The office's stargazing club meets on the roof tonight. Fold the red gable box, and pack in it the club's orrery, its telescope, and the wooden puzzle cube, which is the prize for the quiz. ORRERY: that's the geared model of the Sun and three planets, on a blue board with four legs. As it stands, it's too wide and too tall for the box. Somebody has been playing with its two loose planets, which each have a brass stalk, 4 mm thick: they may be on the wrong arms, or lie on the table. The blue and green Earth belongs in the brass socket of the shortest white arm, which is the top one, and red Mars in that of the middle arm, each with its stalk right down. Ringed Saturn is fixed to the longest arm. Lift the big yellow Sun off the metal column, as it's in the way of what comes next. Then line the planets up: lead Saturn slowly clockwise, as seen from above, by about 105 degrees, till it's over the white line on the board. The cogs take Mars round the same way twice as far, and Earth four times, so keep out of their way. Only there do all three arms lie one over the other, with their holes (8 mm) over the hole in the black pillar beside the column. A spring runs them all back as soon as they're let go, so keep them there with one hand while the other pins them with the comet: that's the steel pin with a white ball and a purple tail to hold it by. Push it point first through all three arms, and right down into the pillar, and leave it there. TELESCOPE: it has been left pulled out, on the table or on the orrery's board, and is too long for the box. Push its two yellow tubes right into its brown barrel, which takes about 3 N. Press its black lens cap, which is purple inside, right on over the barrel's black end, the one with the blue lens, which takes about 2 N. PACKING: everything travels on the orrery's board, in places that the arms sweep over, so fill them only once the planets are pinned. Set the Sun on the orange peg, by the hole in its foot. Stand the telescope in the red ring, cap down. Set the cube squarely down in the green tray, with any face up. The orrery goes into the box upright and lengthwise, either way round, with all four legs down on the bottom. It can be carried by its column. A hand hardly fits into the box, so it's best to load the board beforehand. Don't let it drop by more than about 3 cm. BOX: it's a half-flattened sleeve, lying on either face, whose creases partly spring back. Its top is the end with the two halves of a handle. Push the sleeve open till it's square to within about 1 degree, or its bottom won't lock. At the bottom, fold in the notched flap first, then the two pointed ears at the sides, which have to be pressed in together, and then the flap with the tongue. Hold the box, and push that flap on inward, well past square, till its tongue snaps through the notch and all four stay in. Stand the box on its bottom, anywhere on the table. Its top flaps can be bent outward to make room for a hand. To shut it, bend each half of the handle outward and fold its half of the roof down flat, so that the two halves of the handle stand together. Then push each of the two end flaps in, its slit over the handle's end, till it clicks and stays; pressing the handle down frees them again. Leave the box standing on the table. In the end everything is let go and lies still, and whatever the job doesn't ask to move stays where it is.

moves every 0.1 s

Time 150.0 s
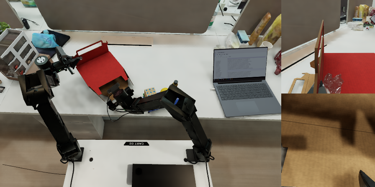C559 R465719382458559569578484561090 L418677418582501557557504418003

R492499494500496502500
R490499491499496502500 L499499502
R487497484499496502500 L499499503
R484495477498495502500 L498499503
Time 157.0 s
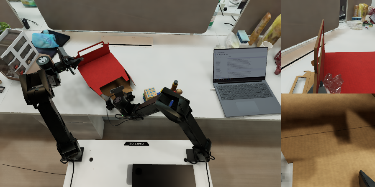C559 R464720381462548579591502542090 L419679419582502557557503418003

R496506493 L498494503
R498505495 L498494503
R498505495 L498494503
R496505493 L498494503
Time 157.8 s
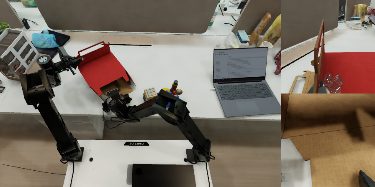C559 R460720378463548580591501541090 L420678419583502556556503417003

R498505495 L497496503
R501505497 L497497503
R502505498 L497498503
R502505498 L498498502
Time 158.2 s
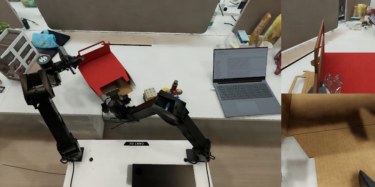C559 R460720377463548580591501541090 L420678419582502557556504418003

R502505498 L499499502
R502505498 L499499502
R502505498
R501505498 L499500501
R501505498
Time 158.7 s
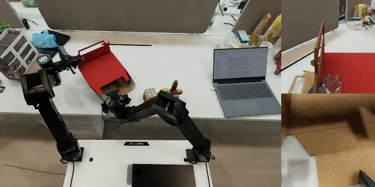C559 R460720377463548580591501541090 L420678419582502557557504418003

R501505499
R501504499
R501504499
R502504499
R502503499
R502503499
R502503499
R501503499
R501503499
R501503499
R501503499
R501503499
R503498497
R505494494 L499500501
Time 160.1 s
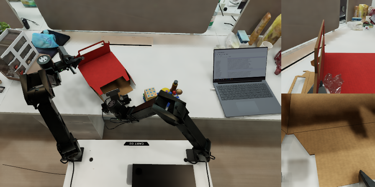C559 R460720377464548580591500541090 L420678420582502558558504418003

R510490497499501501500 L493501497
R512486502500501504500 L488501491
R516482512501502508500 L486503483499505500499
R518480519502503511500 L488505479498507499499
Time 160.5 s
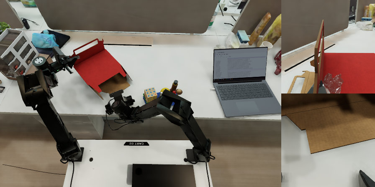C559 R466720375463552577591502542090 L412677420576501565565505424003

R518480523503504512500 L491505478498509499499
R515481522503503512500 L493505478498509500499
R505488519503502509500 L500506482497509499499
R495495516503502507500 L506506486497509499499
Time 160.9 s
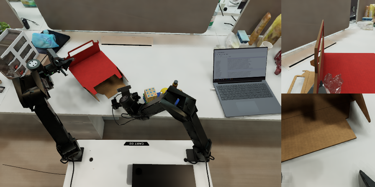C559 R472720382462549578592510539089 L407677417576501565565505424003

R492497512504501505500 L510505488498510499499
R494499508502501503500 L510506489497509499499
R495499504 L509506489497509499499
R495500501 L509507489496509499499
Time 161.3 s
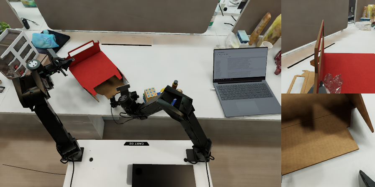C559 R471720385462546581592510537089 L408677416577501563563505423003

R494500498 L512505493497508500499
R493500497 L513503499498505500499
R493500497 L513498503500503500499
R493500496499498503500 L514496504
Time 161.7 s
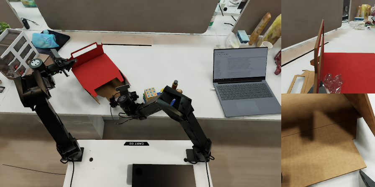C559 R470720385464545582593509536089 L412678416580502559559502420003

R493499496499497503500 L508496503
R493499496499497503500 L506497504
R493500496499497503500 L507497504
R493500496499497502500 L507497505
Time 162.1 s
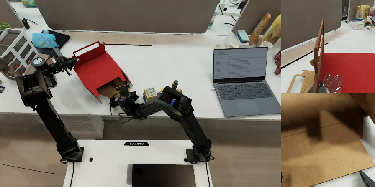C559 R470720385464545582593510536089 L414678417581502559559502419003

R493500496499497502500 L506497504
R494500497499497502500 L505498504
R494500497499497502500 L506498504
R494500497499497502500 L506498504
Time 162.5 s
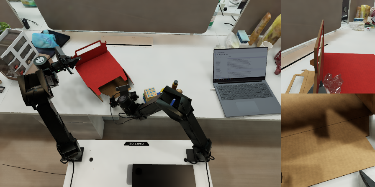C559 R470720385464545582593510536089 L417677419581502559559502419003

R494500496499497502500 L504499502
R494500497499497502500
R494500497499497502500
R494500496499497502500
R494500496499497502500
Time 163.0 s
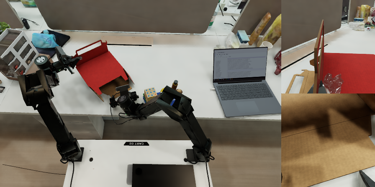C559 R470720385463545582593510536089 L417677419581502559559502419003

R494500497499497502500
R494500497499497502500
R494500497499497502500
R495494494499497502500
R496489491499497502500
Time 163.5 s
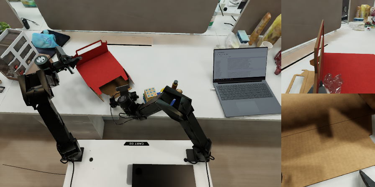C559 R470720384462545581592511537089 L417677419581502559559503419003

R498475486
R500462486
R499439497503502503500
R498424507504503504500
